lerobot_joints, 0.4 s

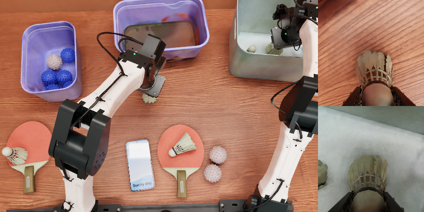R joints -14 141 133 -63 1 -23, 533 -393 100, 32 -9 -94, 11 -99 13, 25. L joints -26 118 89 -49 -1 0, 393 54 69, 19 -9 -98, -44 -90 0, 26. Camera 20 34 893, 35 -1 -94, -3 -100 0
{"right_j1.pos": -13.8, "right_j2.pos": 141.1, "right_j3.pos": 133.0, "right_j4.pos": -63.4, "right_j5.pos": 0.5, "right_j6.pos": -22.7, "right_grip.pos": 26, "left_j1.pos": -26.3, "left_j2.pos": 117.6, "left_j3.pos": 88.8, "left_j4.pos": -49.1, "left_j5.pos": -0.5, "left_j6.pos": 0.0, "left_grip.pos": 28}

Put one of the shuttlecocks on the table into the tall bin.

{"right_j1.pos": -14.2, "right_j2.pos": 142.2, "right_j3.pos": 132.6, "right_j4.pos": -64.0, "right_j5.pos": 0.1, "right_j6.pos": -23.5, "right_grip.pos": 60, "left_j1.pos": -26.8, "left_j2.pos": 117.5, "left_j3.pos": 88.4, "left_j4.pos": -48.8, "left_j5.pos": -0.5, "left_j6.pos": 0.1, "left_grip.pos": 60}
